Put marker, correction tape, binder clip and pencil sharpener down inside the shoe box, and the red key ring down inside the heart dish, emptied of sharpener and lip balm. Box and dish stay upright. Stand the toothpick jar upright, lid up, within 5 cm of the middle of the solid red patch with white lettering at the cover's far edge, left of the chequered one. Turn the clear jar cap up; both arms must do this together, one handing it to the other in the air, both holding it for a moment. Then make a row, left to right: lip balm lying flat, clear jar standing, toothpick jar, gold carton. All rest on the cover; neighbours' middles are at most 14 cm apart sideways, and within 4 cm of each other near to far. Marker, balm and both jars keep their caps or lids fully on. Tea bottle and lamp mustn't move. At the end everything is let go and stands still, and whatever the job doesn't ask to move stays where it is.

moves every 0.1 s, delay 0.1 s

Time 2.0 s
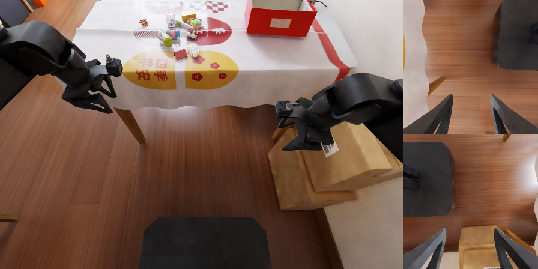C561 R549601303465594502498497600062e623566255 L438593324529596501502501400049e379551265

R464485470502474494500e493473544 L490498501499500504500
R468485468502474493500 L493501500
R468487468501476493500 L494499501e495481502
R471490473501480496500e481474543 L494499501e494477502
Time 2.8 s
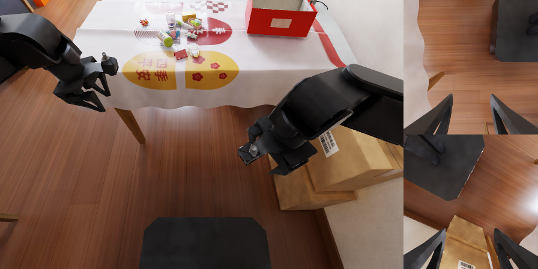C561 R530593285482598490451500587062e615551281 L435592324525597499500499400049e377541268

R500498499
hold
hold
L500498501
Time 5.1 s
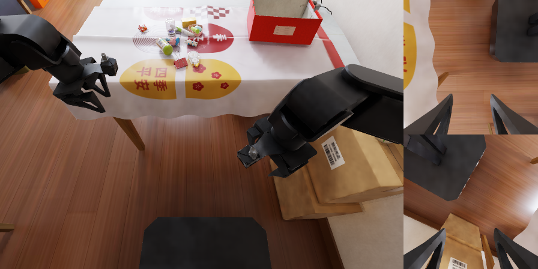C560 R529595285482598490451500587062e613552281 L434594326525597499498499400049e375542271

B520503500
B520503500
B520503500
B520503500
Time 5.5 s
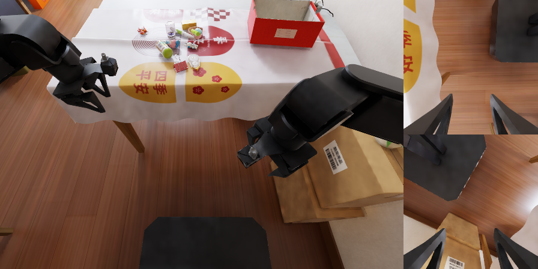C561 R529595288482598490450500586062e613552285 L434594328525597499500499400049e376542271

B520503500
B520503500
B520502500
B520502500
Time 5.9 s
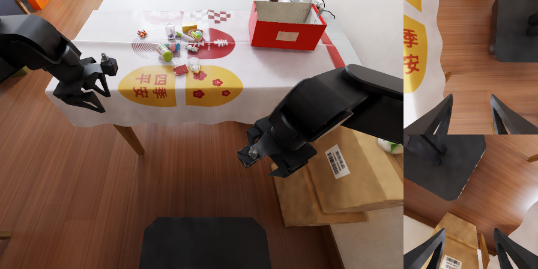C561 R536593285482598490450500587062e620550281 L441592325525597499499499400049e383540269

B520502500
B520503500
B520503500
B520503500
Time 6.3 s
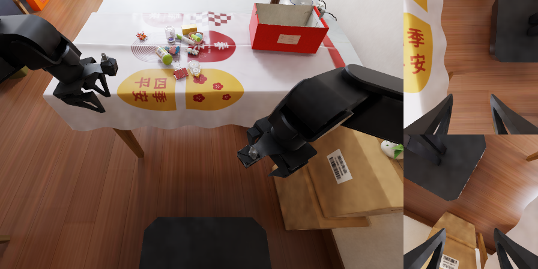C561 R532597286482598490450500587062e616554282 L437596326525597499500499400049e379544270

B520503500
B520503500
B520503500
B520502500
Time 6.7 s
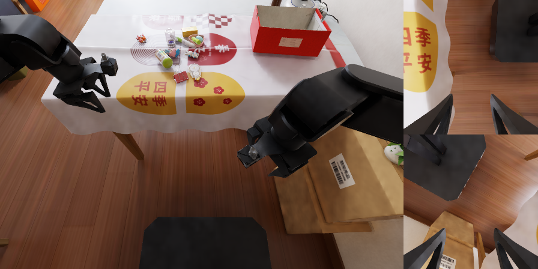C560 R535593288482598490450500586062e619550285 L440592328525597499500499400049e382540272

B520502500
B520502500
B520503500
B520503500
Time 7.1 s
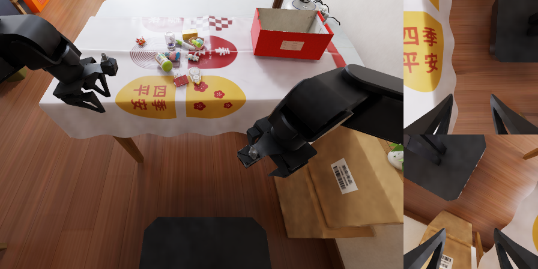C561 R537595285483598490449500586062e621552283 L441594324525597499501499400049e383542268

B520503500
B520503500
B520503500
B520502500
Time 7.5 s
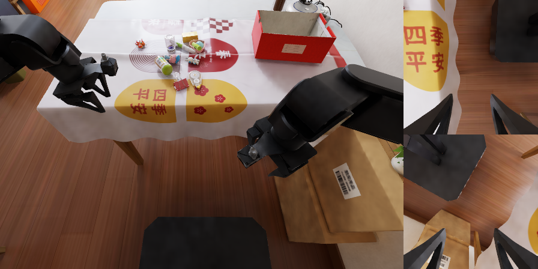C561 R531595286482598490450500586062e615552283 L436594326525597499500499400049e377542270

B520502500
B520502500
B520503500
B520503499
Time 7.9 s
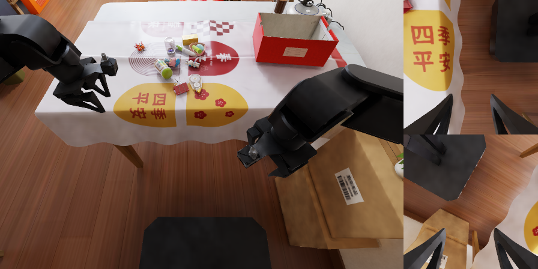C560 R533593288483598490448500586062e617550286 L437592327525597499501499400049e379540270

B520503500
B520503500
B520503500
B520503500
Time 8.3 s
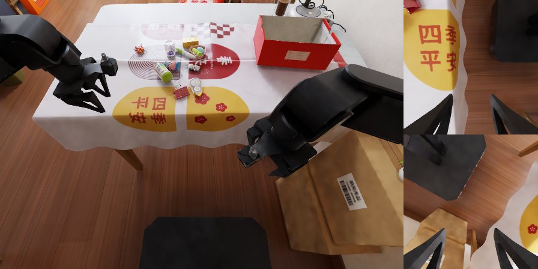C561 R533594285483598490449500586062e618551282 L438593324525597499501499400049e380541267

B520502500
B520502500
B520502500
B520503500
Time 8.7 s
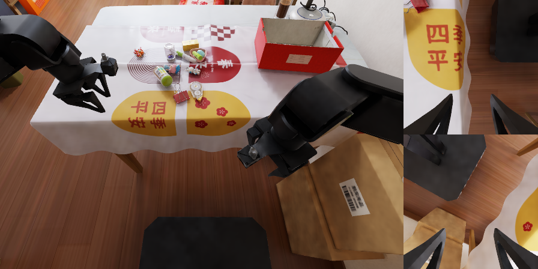C561 R532594288483598490449500586062e616551285 L436593327525597499500499400049e378541271

B520503500
B520503500
B520503500
B520503500
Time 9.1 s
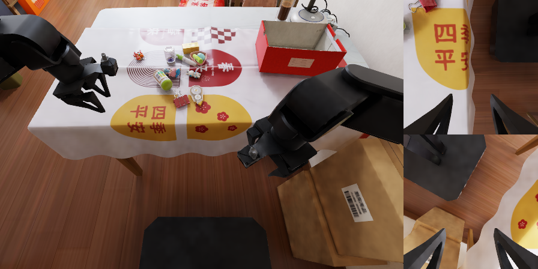C561 R533594286482598490450500587062e617551282 L438593327525597499499499400049e379541271

B520503500
B520502500
B520502500
B520502500
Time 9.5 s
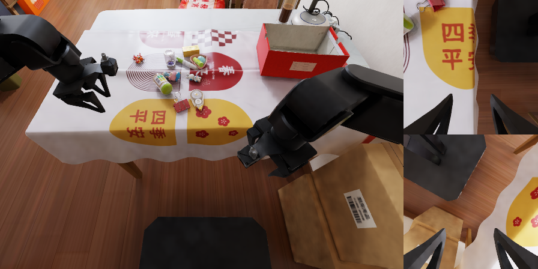C560 R534594285483598490449500586062e618551282 L439593325525597499500499400049e381541268

B520503500
B520503500
B520503500
B520503500
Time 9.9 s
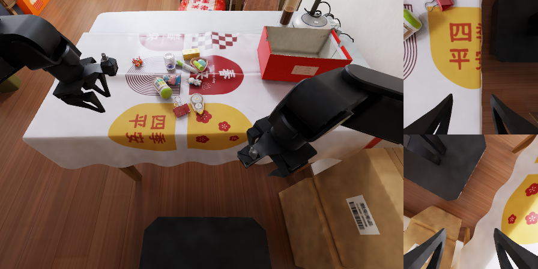C561 R531595283482598490450500586062e615552280 L436594323525597499500499400049e377542267

B520503500
B520503500
B520502500
B520502500
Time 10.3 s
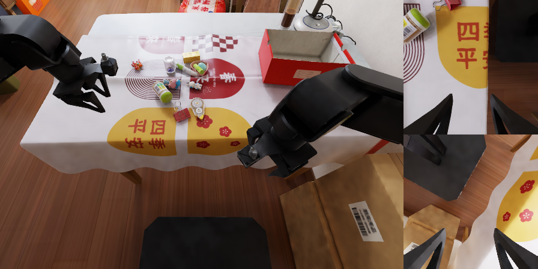C561 R533594285482598490450500586062e617551282 L438593325525597499500499400049e379541269

B520502500
B520503500
B520503500
B520503500
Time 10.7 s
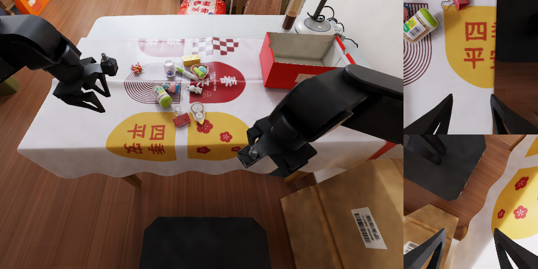C560 R531594287483598490449500586062e616551284 L436593327525597499500499400049e378541270

B520503500
B520503500
B520503500
B520502500
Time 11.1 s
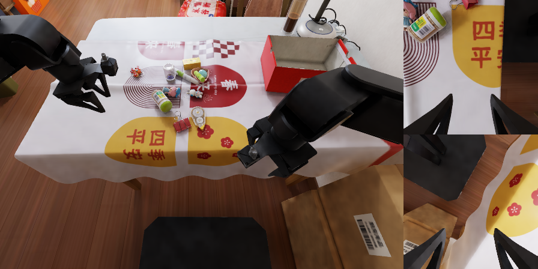C561 R532593287482598490450500587062e617550283 L437592327525597499499499400049e379540271

B520502500
B520502500
B520503500
B520503500
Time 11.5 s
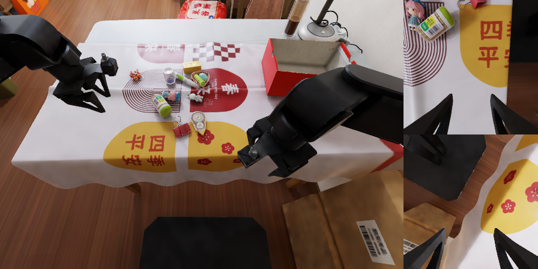C560 R532596288482598490451500587062e616553283 L437595329525597499498499400049e378543274

B520503500
B520503500
B520503500
B520503500
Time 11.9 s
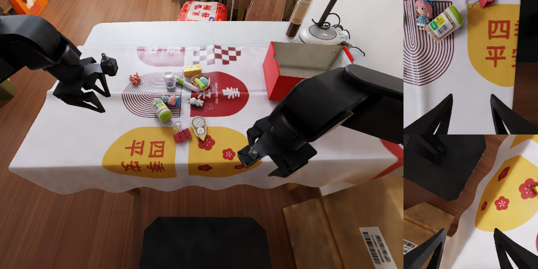C561 R533597283482598490450500586062e618554280 L438596323525597499500499400049e380544267

B520502500
B520502500
B520502500
B520503500
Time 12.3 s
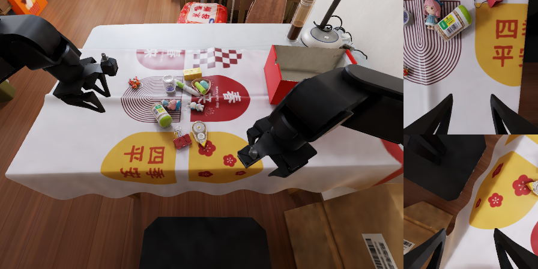C560 R528596287483598490449500586062e612552284 L433595326525597499500499400049e374542270

B520503500
B520503500
B520503499
B520503500
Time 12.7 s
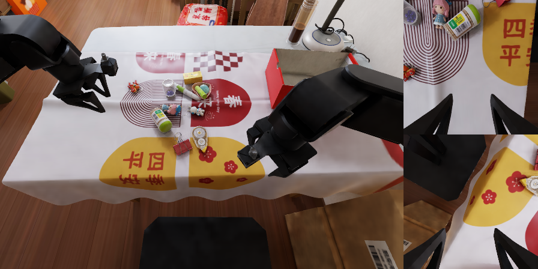C561 R534591286482598490449500586062e619548283 L439590325525597499500499400049e381538269

B520503500
B520502500
B520502500
B520502500
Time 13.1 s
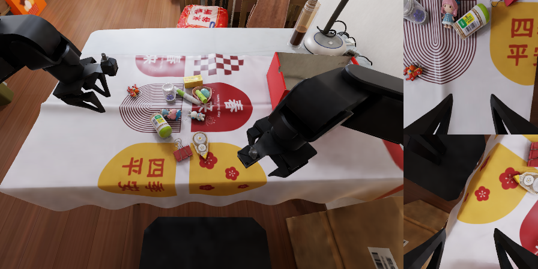C560 R532597288482598490450500587062e616553284 L437596328525597499500499400049e378544272

B520503500
B520503500
B520503500
B520503500
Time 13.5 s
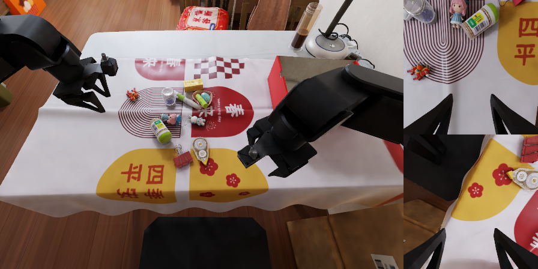C560 R533598283482598490450500586062e618555280 L438597323525597499500499400049e380545266

B520503500
B520503500
B520502500
B520502500
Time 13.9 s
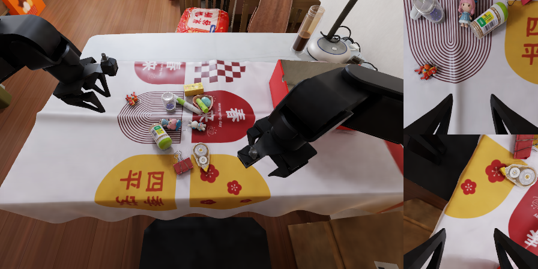C561 R535599287483598490449500586062e619555284 L439598325525597499501499400049e381546268

B520502500
B520503500
B520503500
B520503500
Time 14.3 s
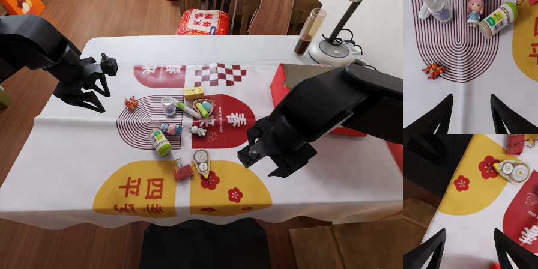C560 R530596289483598490449500586062e615553286 L435595328525597499501499400049e377543271

B520503500
B520503500
B520502500
B520502500
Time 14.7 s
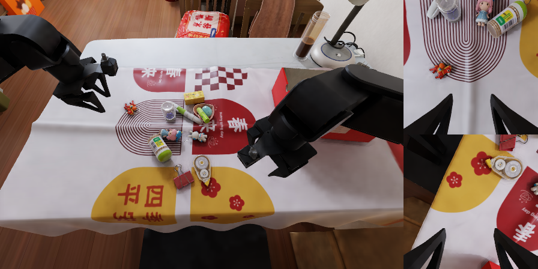C560 R530591287482598490450500586062e615548283 L435590326525597499500499400049e377538270

B520502500
B520503500
B520503500
B520503500
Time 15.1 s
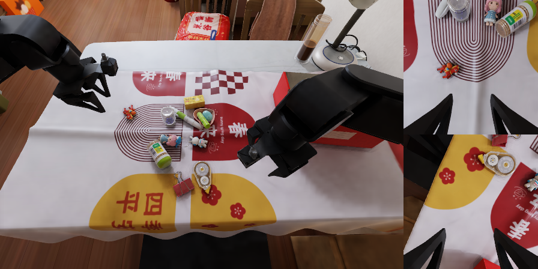C560 R536594286483598490449500586062e621550284 L440593325525597499501499400049e383540268

B520503500
B520503500
B520503500
B520503500
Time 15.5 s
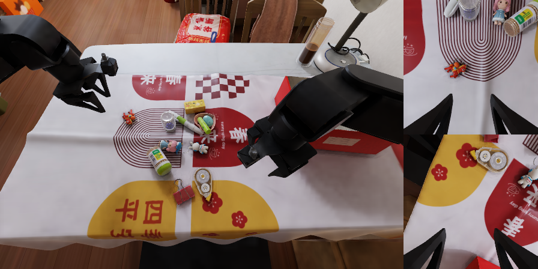C561 R533594285482598490450500587062e618551281 L438593326525597499499499400049e380541270

B520502500
B520502500
B515502500
B510502500
